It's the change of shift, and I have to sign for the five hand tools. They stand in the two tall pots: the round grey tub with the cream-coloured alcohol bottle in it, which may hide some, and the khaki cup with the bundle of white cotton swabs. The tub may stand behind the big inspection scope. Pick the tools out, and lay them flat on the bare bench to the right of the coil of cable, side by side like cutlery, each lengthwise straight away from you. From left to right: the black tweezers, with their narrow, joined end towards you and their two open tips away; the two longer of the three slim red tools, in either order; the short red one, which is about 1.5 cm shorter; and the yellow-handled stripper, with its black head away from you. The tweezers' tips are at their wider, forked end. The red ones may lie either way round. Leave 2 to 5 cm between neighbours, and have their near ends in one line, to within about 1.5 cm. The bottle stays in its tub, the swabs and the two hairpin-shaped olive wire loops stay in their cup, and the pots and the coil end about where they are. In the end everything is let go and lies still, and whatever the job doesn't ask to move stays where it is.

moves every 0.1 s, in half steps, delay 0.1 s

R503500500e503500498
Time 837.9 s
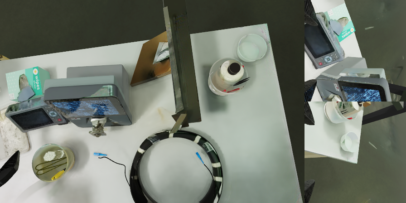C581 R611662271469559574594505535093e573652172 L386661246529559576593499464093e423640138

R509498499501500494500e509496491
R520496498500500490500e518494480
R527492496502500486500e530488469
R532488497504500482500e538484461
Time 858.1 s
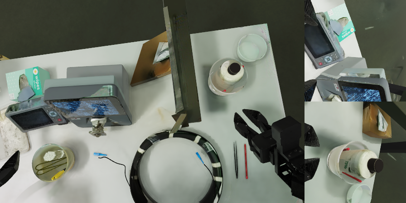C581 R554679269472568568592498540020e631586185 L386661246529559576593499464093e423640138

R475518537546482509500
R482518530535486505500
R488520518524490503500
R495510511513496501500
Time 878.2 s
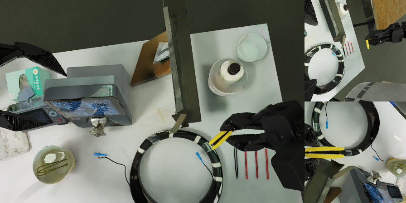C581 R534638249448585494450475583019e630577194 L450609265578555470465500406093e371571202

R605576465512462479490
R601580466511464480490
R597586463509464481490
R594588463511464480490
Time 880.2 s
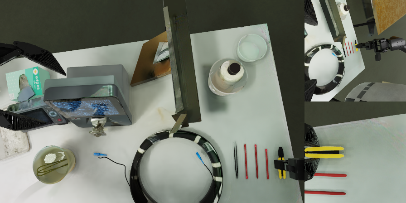C581 R595710226500600500400500500019e631585183 L450609265578555471465500406093e371571202

R499500498500502500517
R499500498500502500516
R499500498498500501514
R499500498498500501506
hold
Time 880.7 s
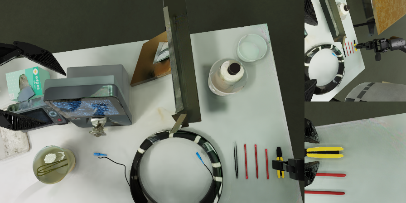C581 R595710226500600500400500501033e631585183 L450609265578555471465500406093e371571202

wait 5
R501480502
R501458502
R492434506502500499511
R482418505502500499511
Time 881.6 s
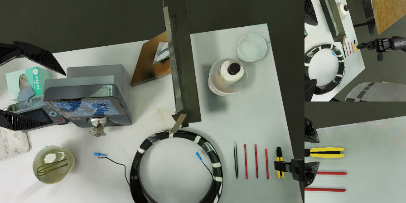C581 R595704225500600499400500501035e631584180 L450609265578555471465500406093e371571202

R466412507503500500530
R459412507503500500524
R455416505503500500535
R459422507503500500525
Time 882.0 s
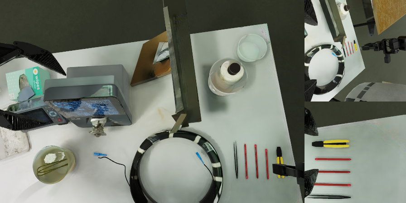C581 R588686225500600499400500501064e632582174 L450609265578555471465500406093e371571202

R469440505501498502524
R479456505503498500515
R491478501503500500508
R496494501
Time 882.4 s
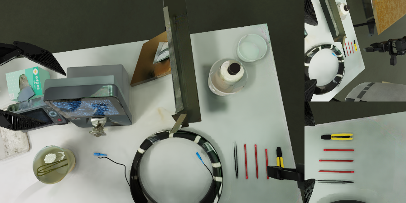C581 R582675226500600500400500500091e631582173 L450609265578555471465500406093e371571202

hold
hold
hold
hold
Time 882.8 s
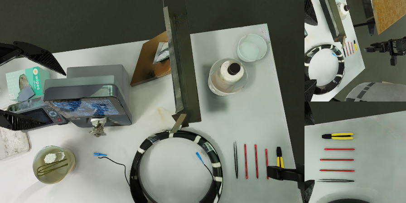C581 R582675226500600500400500501093e631582172 L450609265578555471465500406093e371571202

hold
hold
hold
hold
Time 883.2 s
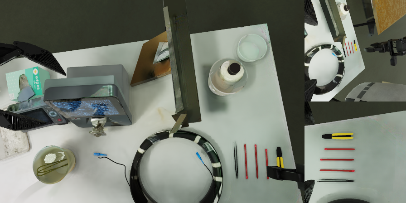C581 R582675226500600500400500501093e631582172 L450609265578555471465500406093e371571202

hold
hold
hold
hold
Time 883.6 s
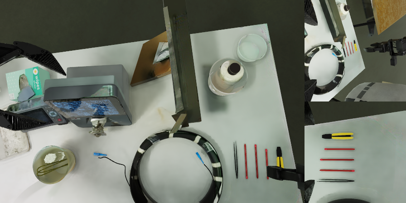C581 R582675226500600500400500501093e631582172 L450609265578555471465500406093e371571202

done
